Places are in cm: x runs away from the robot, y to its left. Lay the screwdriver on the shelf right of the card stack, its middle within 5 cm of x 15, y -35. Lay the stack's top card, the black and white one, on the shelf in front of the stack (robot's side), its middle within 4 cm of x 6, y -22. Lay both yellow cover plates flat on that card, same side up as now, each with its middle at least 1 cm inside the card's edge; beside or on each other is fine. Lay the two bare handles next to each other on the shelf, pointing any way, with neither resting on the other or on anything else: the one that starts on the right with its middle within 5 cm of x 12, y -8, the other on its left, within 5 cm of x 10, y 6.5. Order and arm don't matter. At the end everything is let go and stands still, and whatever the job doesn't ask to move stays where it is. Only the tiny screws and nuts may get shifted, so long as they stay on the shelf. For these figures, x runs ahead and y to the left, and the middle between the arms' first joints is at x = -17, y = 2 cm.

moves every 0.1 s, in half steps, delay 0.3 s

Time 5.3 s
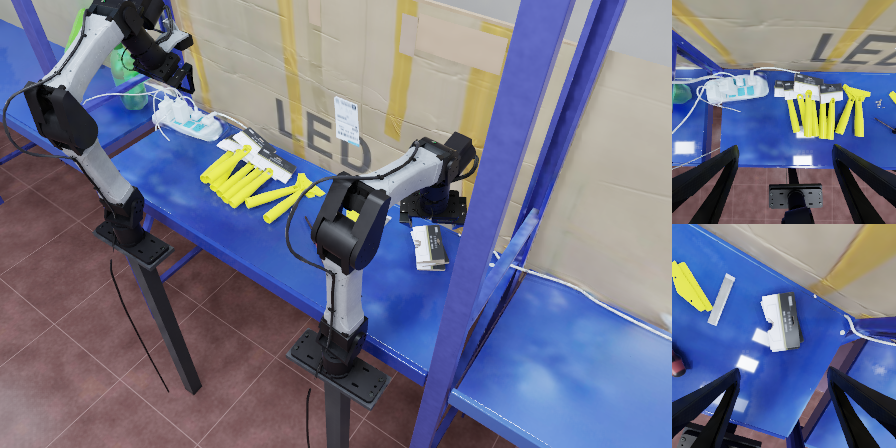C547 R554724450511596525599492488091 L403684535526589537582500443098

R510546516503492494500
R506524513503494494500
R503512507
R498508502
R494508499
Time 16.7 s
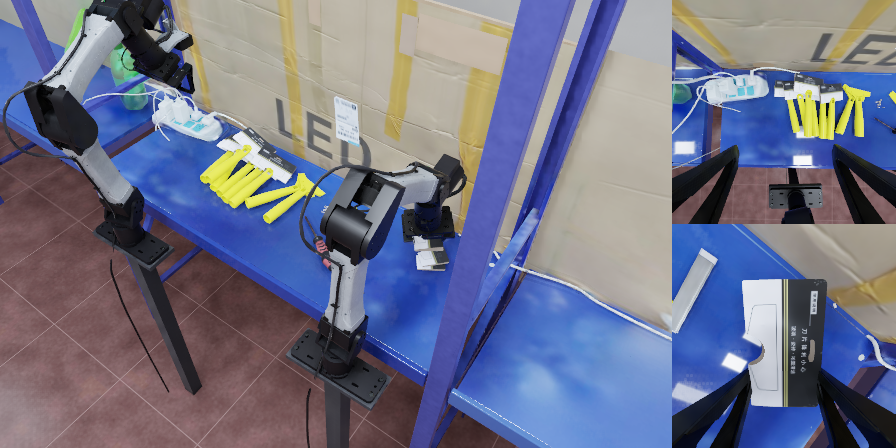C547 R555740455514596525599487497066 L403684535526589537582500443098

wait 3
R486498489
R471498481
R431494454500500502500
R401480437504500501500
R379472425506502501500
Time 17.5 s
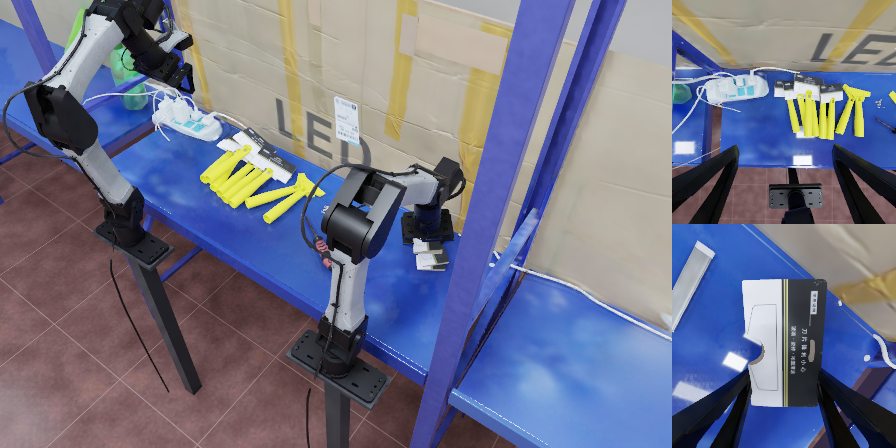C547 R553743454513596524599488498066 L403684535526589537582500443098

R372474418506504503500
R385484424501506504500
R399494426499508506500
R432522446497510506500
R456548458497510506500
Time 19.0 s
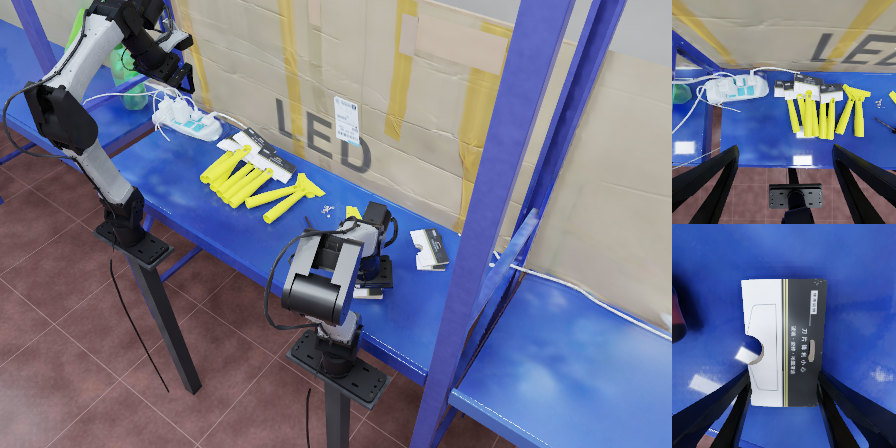C547 R519754432508597524600493496066 L403684535526589537582500443098

R504500503
R504500503
R504500503
R504500503
R502500502
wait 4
R500500500500500500521
R500498500500500500521
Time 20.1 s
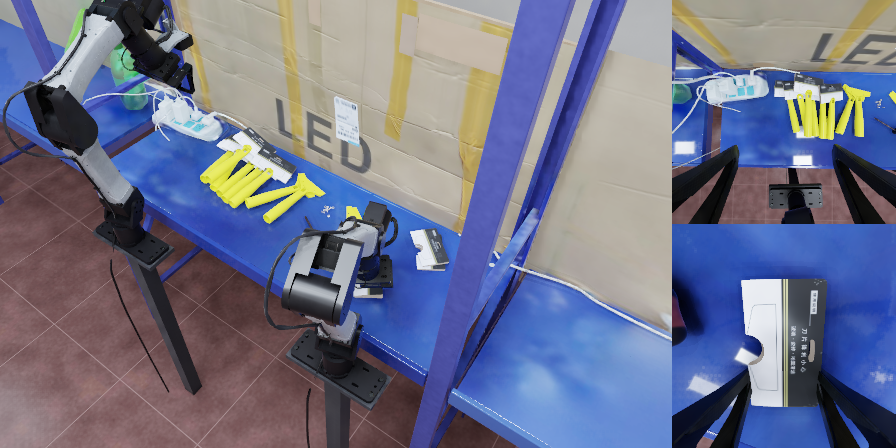C547 R519754432508597525600493496066 L403684535526589537582500443098

R498482498500500500514
R497466493
R495422495
R498378502
R481372517498492502496
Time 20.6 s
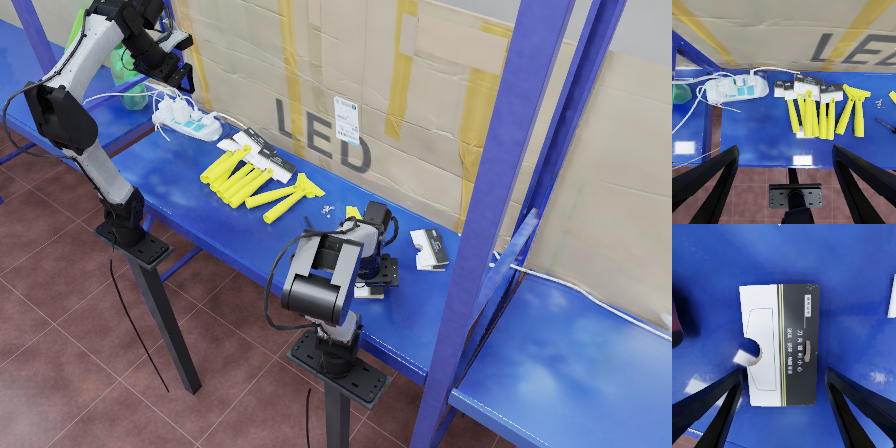C547 R520753432510596525600491496086 L403684535526589537582500443098

R461396518489484504500
R417446533472468510490
R394478549464456512490
R383492568463452514490
R386492574469452515490
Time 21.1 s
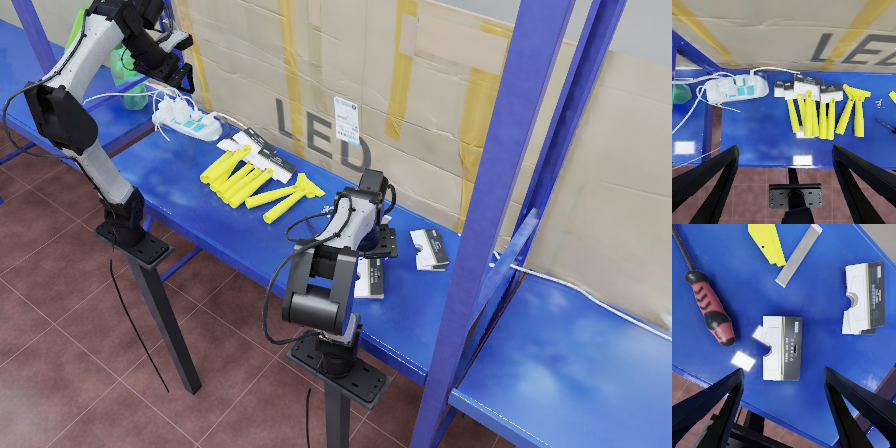C547 R517734439508596528599490503081 L403684535526589537582500443098

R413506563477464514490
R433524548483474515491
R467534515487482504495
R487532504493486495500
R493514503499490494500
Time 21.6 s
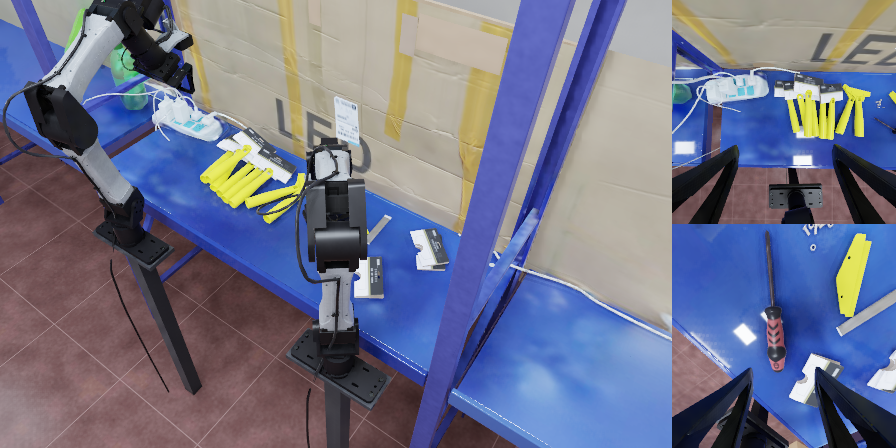C547 R496736455497600509594500535063 L403684535526589537582500443098

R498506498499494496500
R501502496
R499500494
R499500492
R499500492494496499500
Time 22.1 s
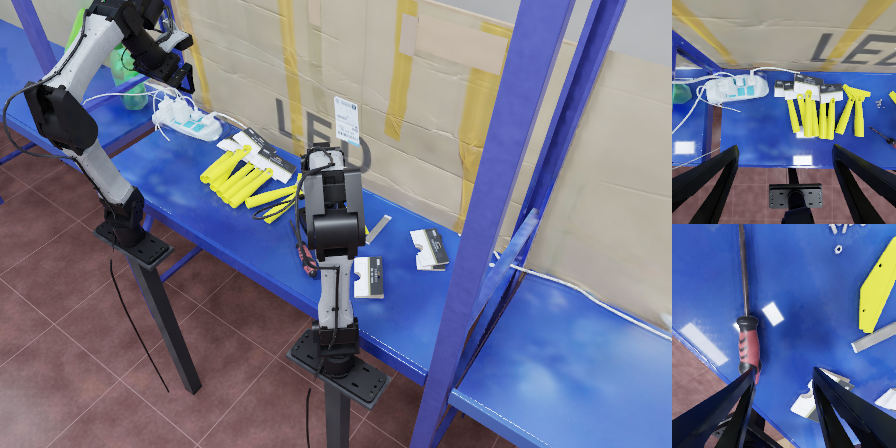C547 R494741457497600506592501540060 L403684535526589537582500443098

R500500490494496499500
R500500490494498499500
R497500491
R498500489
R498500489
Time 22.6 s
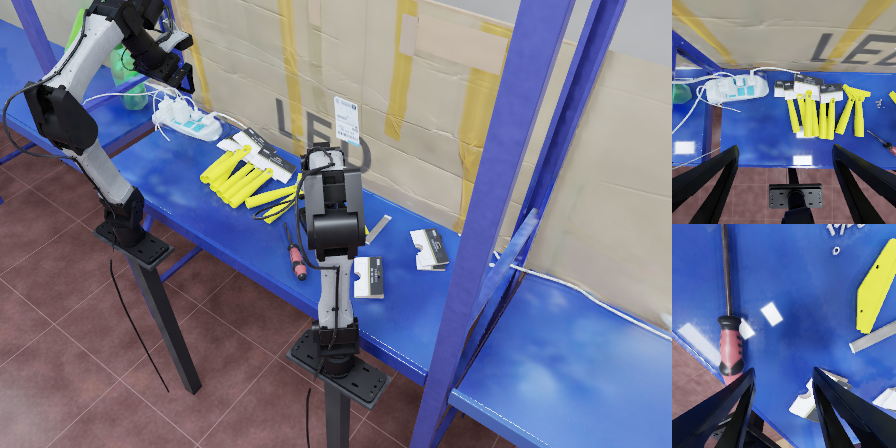C547 R494741457497600506592500540060 L403684535526589537582500443098

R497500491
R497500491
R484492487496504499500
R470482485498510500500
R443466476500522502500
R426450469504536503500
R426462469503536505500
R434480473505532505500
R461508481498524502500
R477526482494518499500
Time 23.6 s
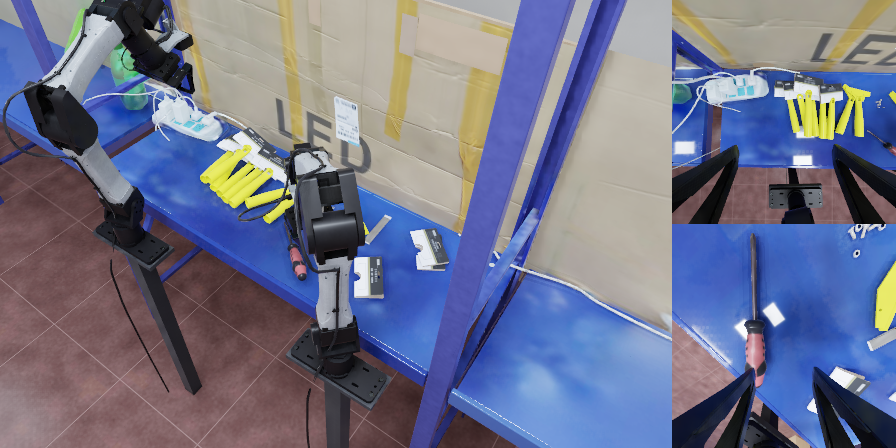C547 R484739454497600507594500535060 L403684535526589537582500443098

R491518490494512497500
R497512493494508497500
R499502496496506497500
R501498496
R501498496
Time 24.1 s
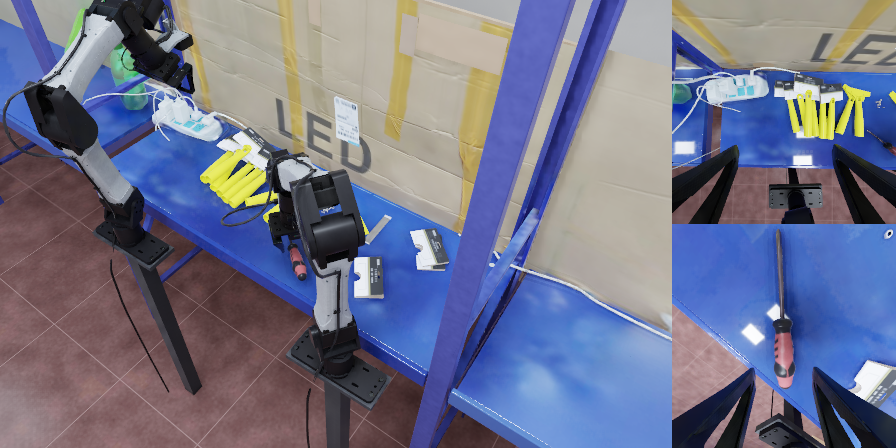C547 R477741451497600507597501525060 L403684535526589537582500443098

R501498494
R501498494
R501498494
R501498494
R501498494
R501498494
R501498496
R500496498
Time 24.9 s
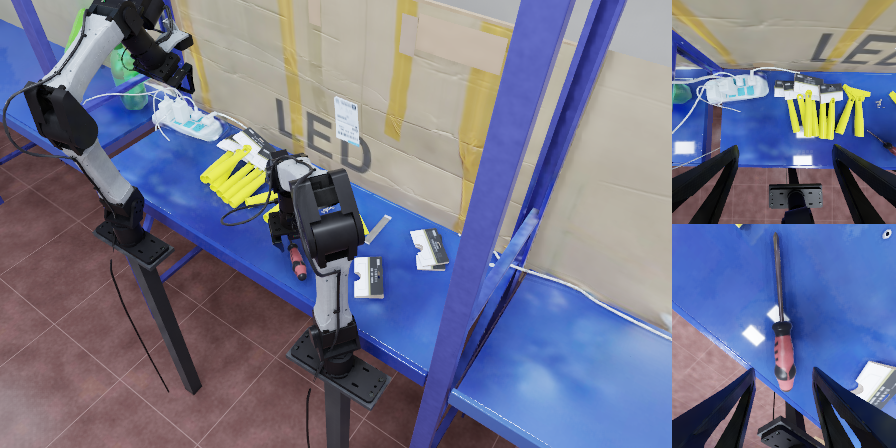C547 R477741451497600507597501523060 L403684535526589537582500443098

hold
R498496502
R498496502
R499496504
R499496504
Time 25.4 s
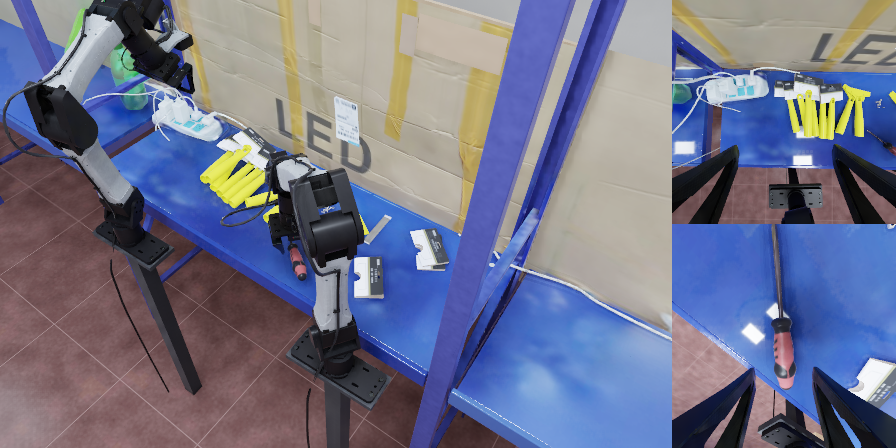C547 R477741450498600506597501522060 L403684535526589537582500443098

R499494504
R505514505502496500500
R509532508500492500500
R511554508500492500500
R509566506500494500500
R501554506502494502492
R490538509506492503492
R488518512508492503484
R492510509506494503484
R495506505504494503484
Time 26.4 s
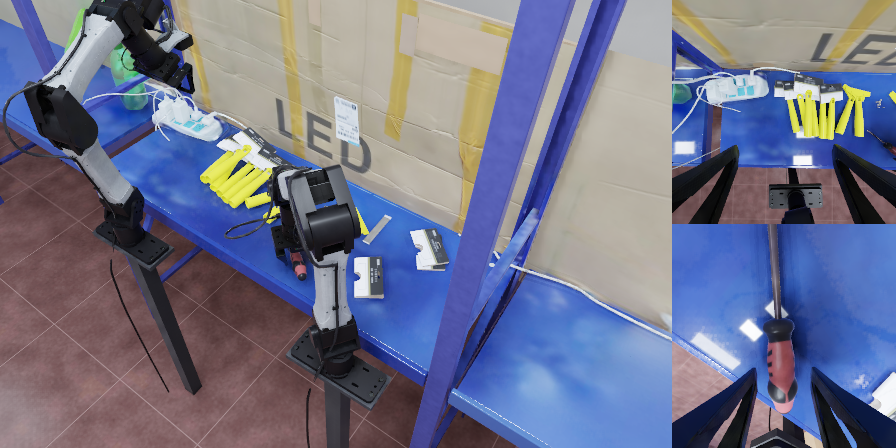C547 R478751449499600503597500525054 L403684535526589537582500443098

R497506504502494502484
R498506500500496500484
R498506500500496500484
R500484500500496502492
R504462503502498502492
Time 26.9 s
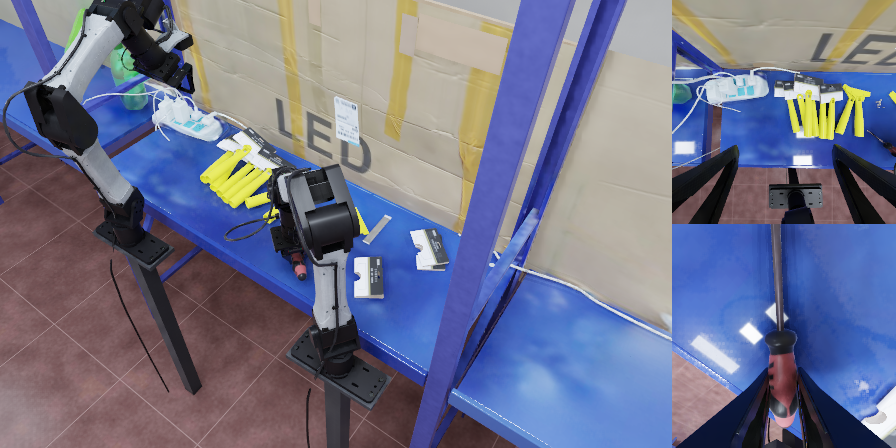C547 R477752451498600506597500526029 L403684535526589537582500443098

R506426501502498502492
R506394503
R505392505508498503490
R509410497508500503490
R506468489498498502490
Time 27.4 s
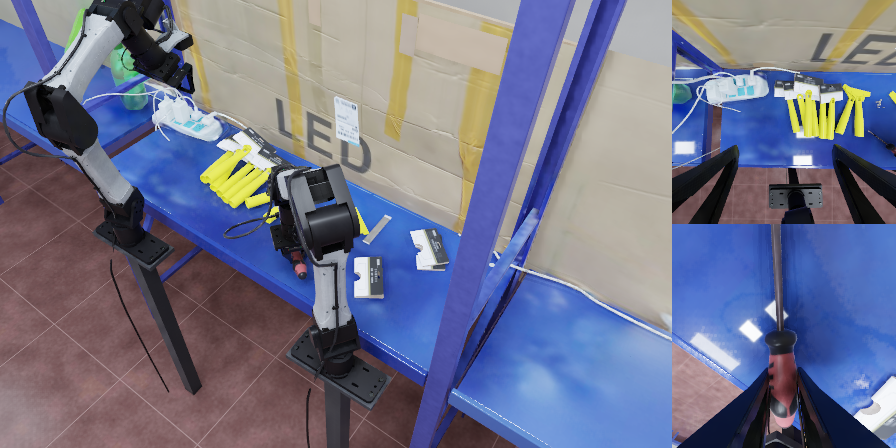C547 R477749451499600504597500526028 L403684535526589537582500443098

R498510488494494499490
R495516495496494499490
R496514497
R498506500
hold
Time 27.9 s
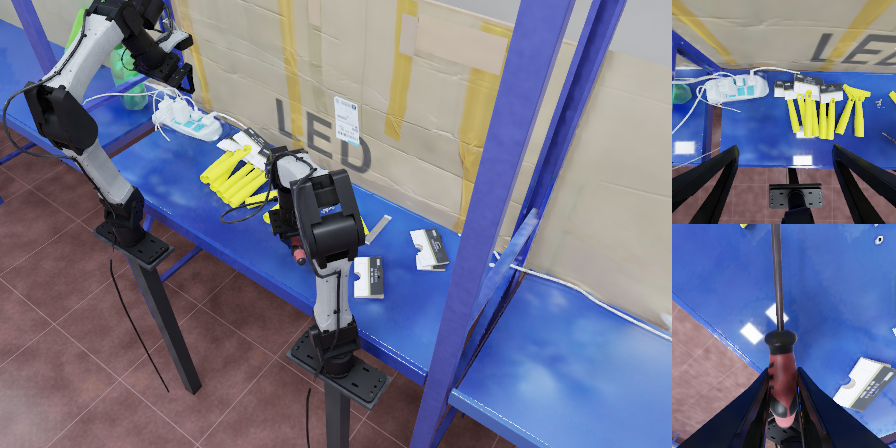C547 R477739451498600506597500526028 L403684535526589537582500443098

hold
R515500496502502502490
R530500491502510502490
R575498478502528502490
R610488470506544503490
R638482464508556503490
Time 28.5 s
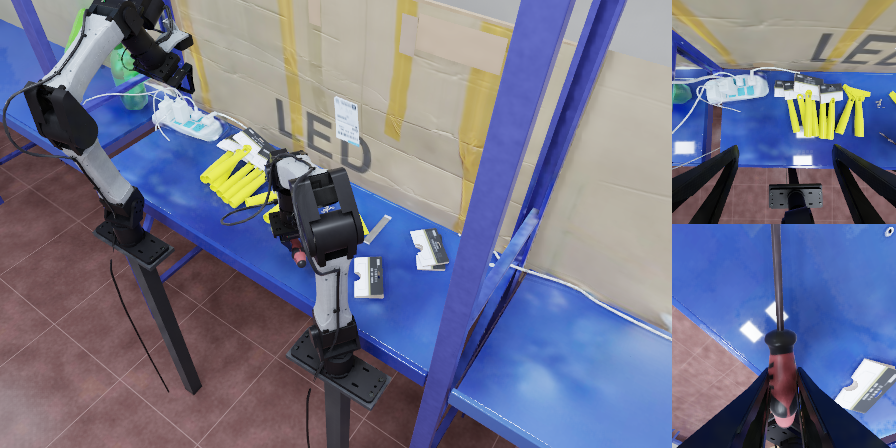C547 R478741450499600504597500526028 L403684535526589537582500443098

R645482459508560501490
R643486455504558501490
R644490451502556500490
R644492449502556500490
R642492449502554500490
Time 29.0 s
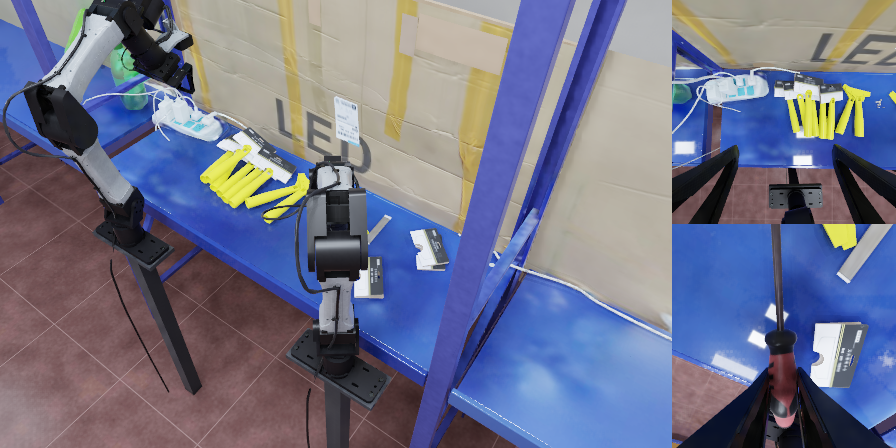C547 R503741444500600505600500490028 L403684535526589537582500443098

R640492450502552500490
R639492456504550501490
R627492468504546501490
R615490477504540499490
R581514487505536497490
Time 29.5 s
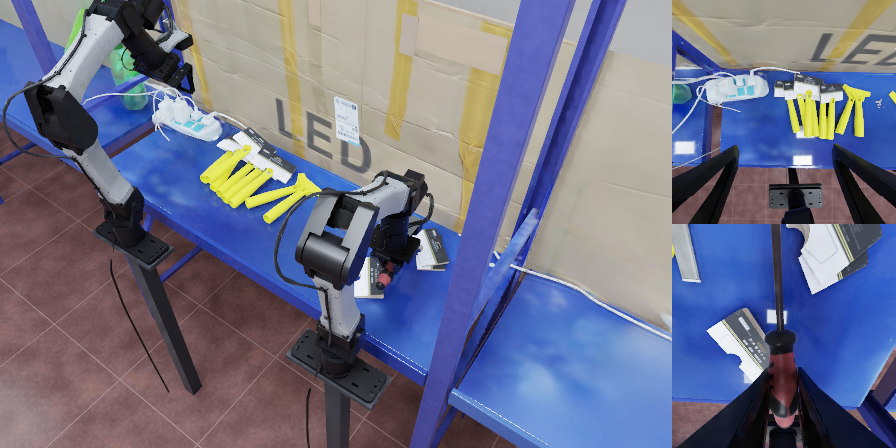C547 R534741432503600504585500447028 L403684535526589537582500443098

R556538493505536495490
R529554499505528497490
R516562499505524497490
R509548506505514497490
R508534515507506495490
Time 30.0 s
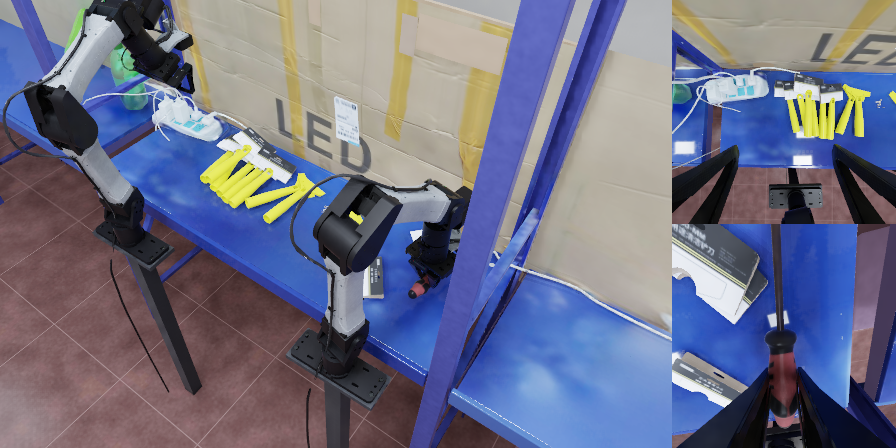C547 R552744426503600502567500425028 L403684535526589537582500443098

R510514516507502495490
R510506512507502495490
R505502507
R505502507
R505502507
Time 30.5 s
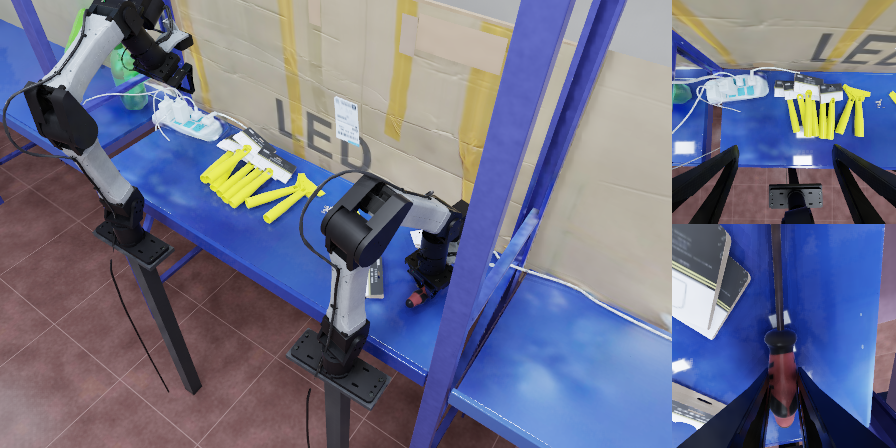C547 R552752426503600502562500421028 L403684535526589537582500443098

R505502507
R505502507
R505502507
R505502507
R505502507
R505502505
R505502505
R505502505
R505500505502502498525
R505500505502502498525
R504482503500502498517
R498466500
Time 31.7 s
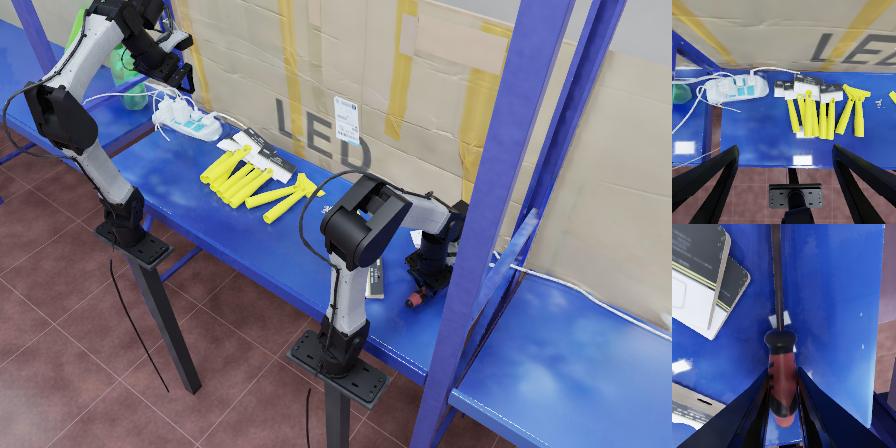C547 R552753426504600503562500421032 L403684535526589537582500443098

R494424497
R496384501
R485376518500490500500
R465392525497480504500
R427438549490456509505
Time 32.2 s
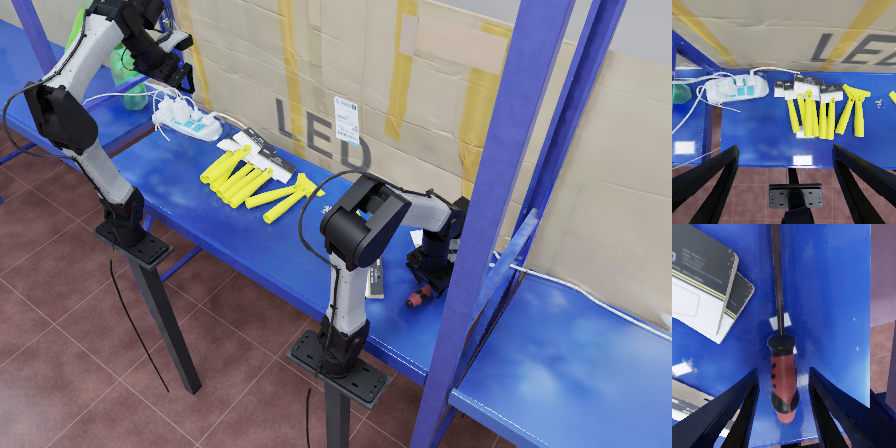C547 R553749428505600504561500421052 L403684535526589537582500443098

R405470571486436510505
R395490594487422508507
R399500605487418506500
R407502608489418504506
R411498611489416502500
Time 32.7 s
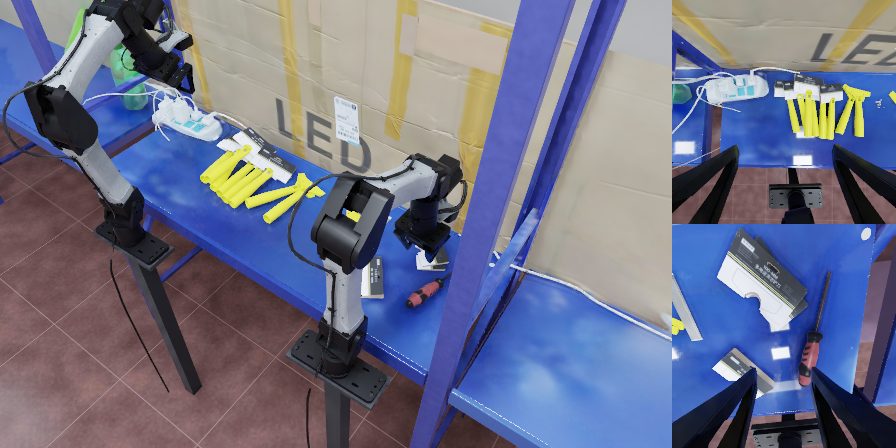C547 R545734441505600507578500438057 L403684535526589537582500443098

R408496614493414503506
R404494616493414505500
R408502604493414507506
R411508595492416509500
R435532562492438511500
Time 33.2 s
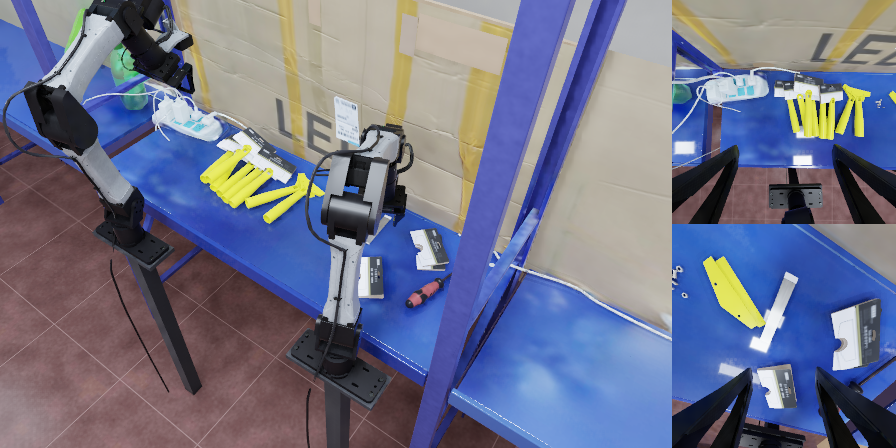C547 R525736468502600505599499488066 L403684535526589537582500443098

R455550537492460511500
R487554504489478502500
R511546496491488494500
R514528490493494493500
R512516488493496495500
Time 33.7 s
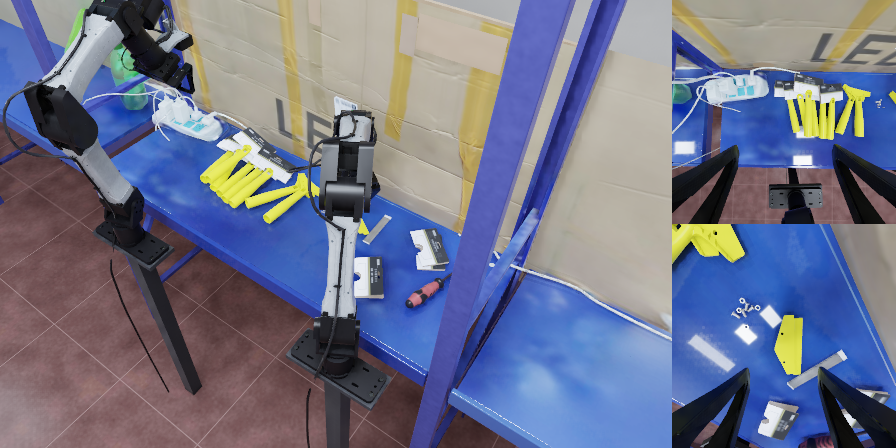C547 R511742486497600503596502528071 L403684535526589537582500443098

R508510489492496497500
R506508489492496499500
R504508488492496499500
R504506488492496501500
R504506488492496501500
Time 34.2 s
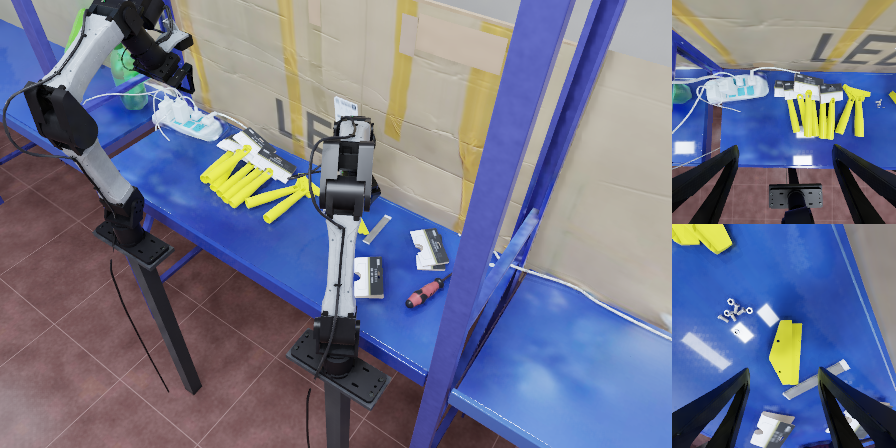C547 R512746487500600502595499530071 L403684535526589537582500443098

R504506487492496501500
R502504488494496501500
R504504488494496501500
R502504488494496501500
R502504486492496501500
R502504486492498501500
R503504484492498501500
R511514480490500500500
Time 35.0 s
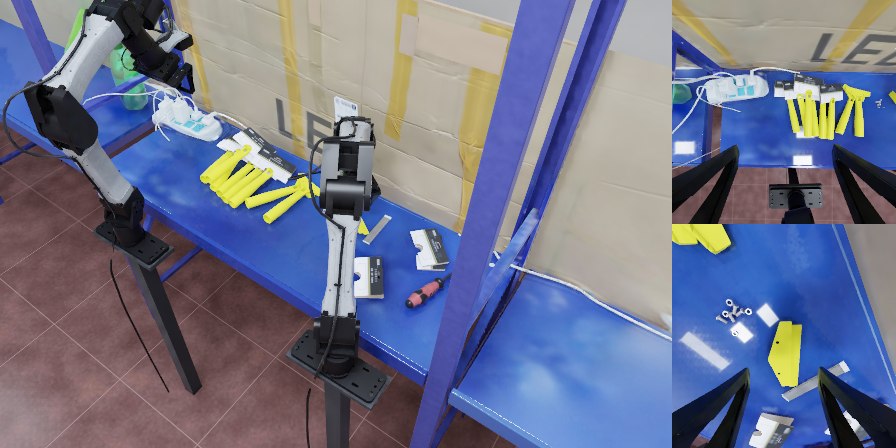C547 R512746487500600503595499531071 L403684535526589537582500443098

R523526473486504500500
R523538473486504500500
R522546475488504500500
R505542481490500500500
R490534488494496501500
R489526494494494501500
R495526493494496501500
R495526491494496501500
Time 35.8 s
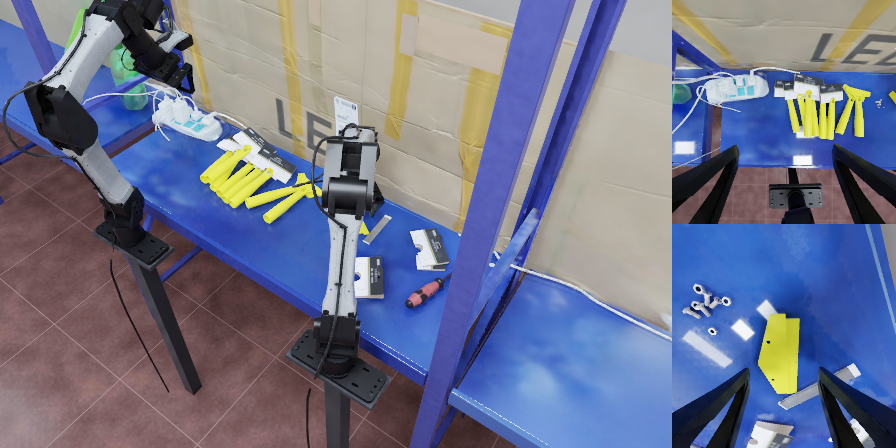C547 R515752485500600499596500529071 L403684535526589537582500443098

R498526488494498501500
R496520485492498501500
R497520483492498501500
R497512483492498501492
R497504483492496501492
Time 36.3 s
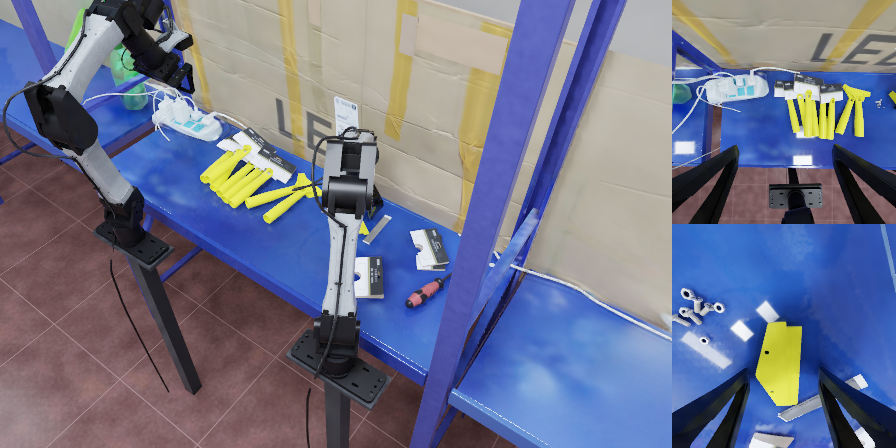C547 R514755486500600500596500529071 L403684535526589537582500443098

R497504483492496501485
R499504484492498501485
R500504486492498501485
R500504486492498501485
R500506486492498499485
R500506486492498499485
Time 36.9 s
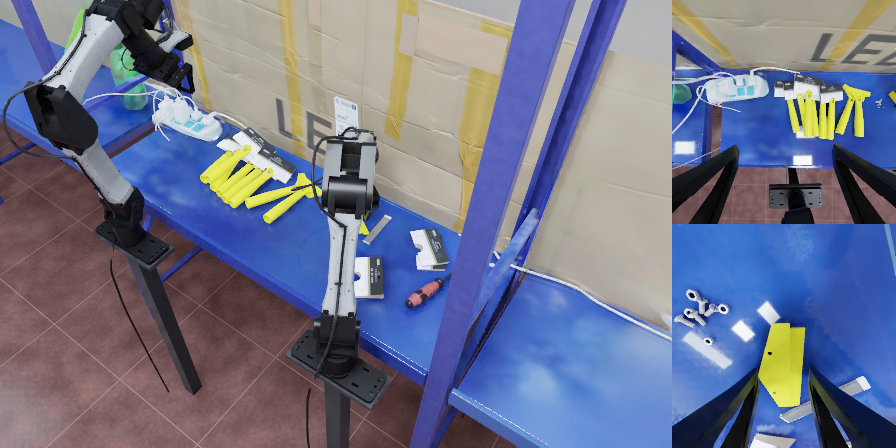C547 R514755486499600500596501529050 L403684535526589537582500443098

R500506486492498499485
R500506486492498501485
R500506486492498501485
R500506486492498501492
R498488486492498501492
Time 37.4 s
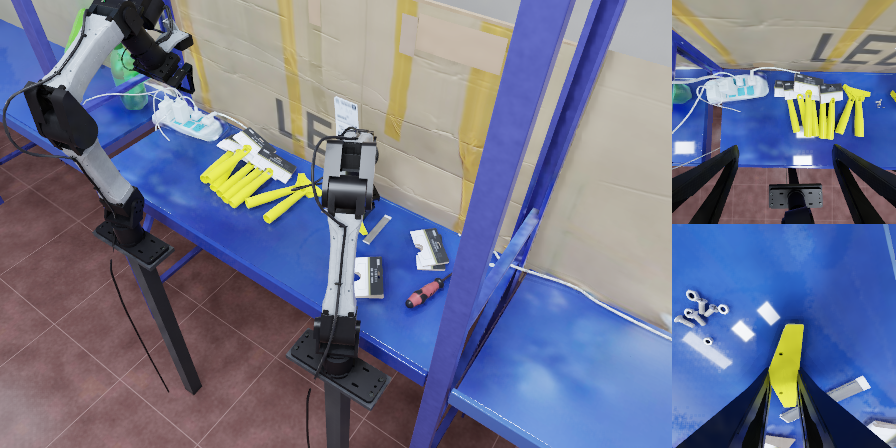C547 R514755486499600500596501529029 L403684535526589537582500443098

R498470486492498501492
R491440478494498499490
R486410475
R473412453504498501490
R466414438508498499490
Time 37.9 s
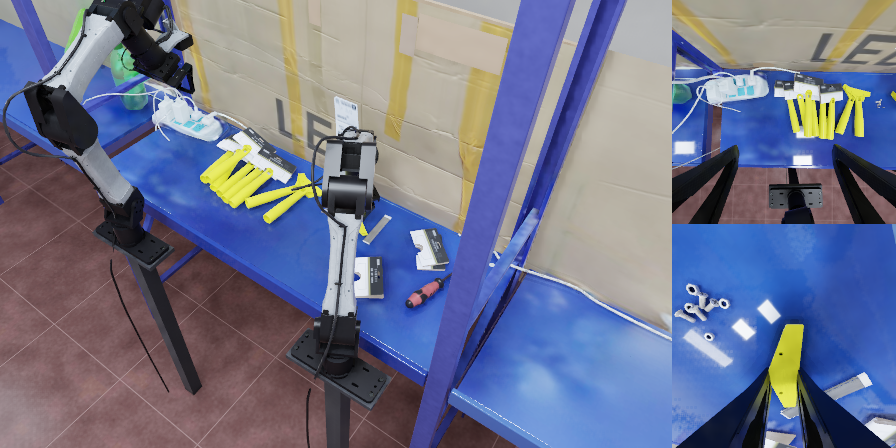C547 R514754485499600498596501529029 L403684535526589537582500443098

R468432436510500500490
R475454453508502499490
R487486478502502500490
R496508489496504501490
R499506496
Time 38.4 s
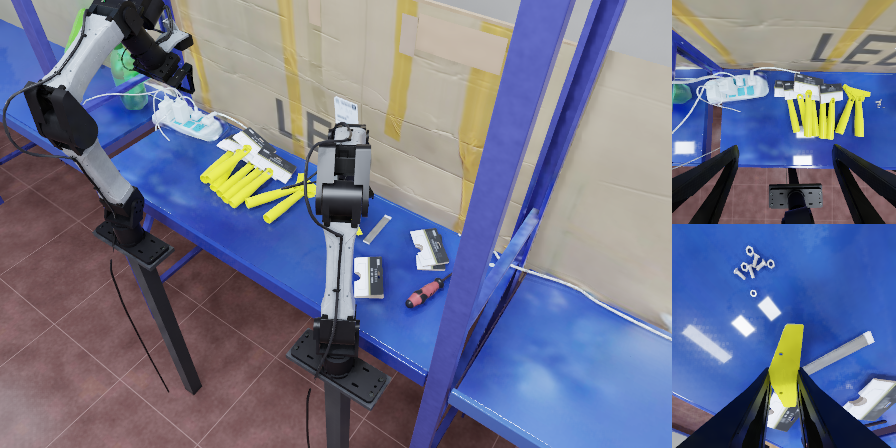C547 R509744475500600498595500532029 L403684535526589537582500443098

R498504498
hold
hold
hold
hold
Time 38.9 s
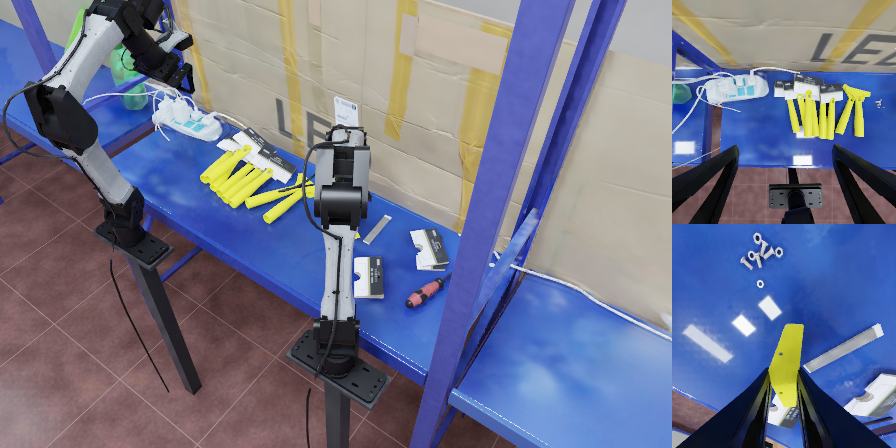C547 R508744473500600497595500531029 L403684535526589537582500443098

hold
hold
hold
hold
hold
hold
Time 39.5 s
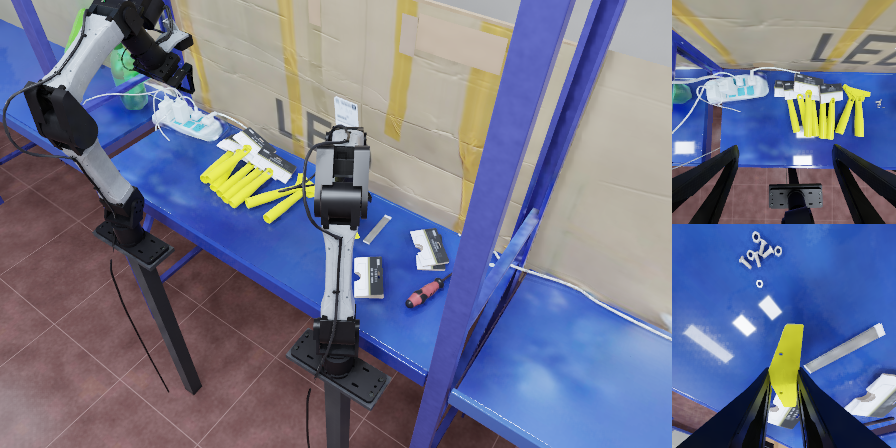C547 R508744473500600497595501530029 L403684535526589537582500443098

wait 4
R506498489502502498490
R512498474502506498490
R527496434503518494490
R540486403508526491490
R557474388514534486490
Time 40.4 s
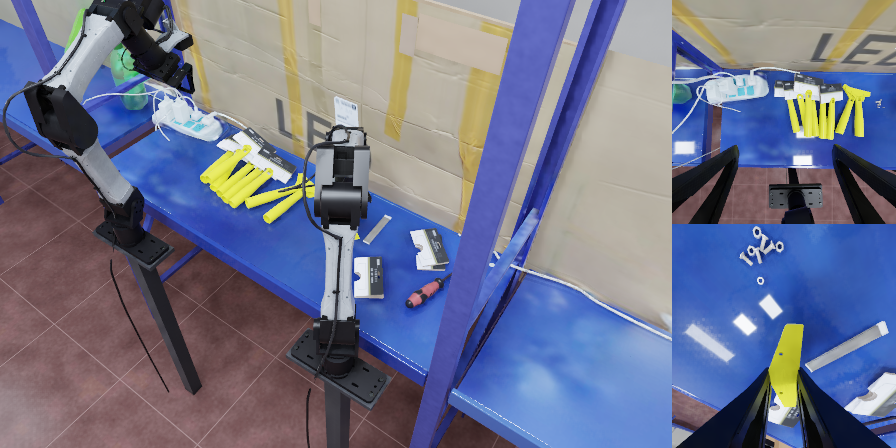C547 R508745472500600495595501530029 L403684535526589537582500443098

R565470389517536483490
R560476405517534483490
R556482416513532482490
R546496445513526484490
R536508463511522486490
